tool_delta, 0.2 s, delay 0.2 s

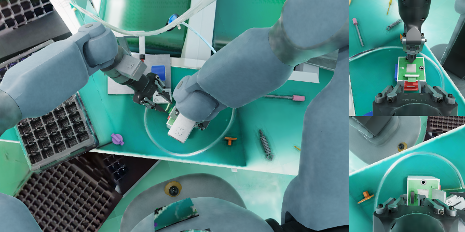R 47 1038 174, 0 100 0, -86 0 51, 22. L -21 1020 217, 53 79 -31, -51 0 -86, 29. Camera 1129, 0 98 18, 100 0 0

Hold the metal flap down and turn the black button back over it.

R500501502500500500478 L514502515499500500501
